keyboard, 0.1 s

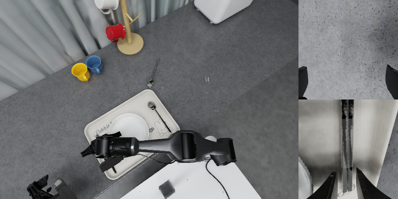R -215 730 70, -34 93 13, -82 -22 -53, 21. L -351 663 -99, -30 85 43, 47 53 -71, 99. Camera 756, 0 94 35, 100 1 0

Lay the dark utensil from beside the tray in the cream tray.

R> d2 r15 w7 e1 j1
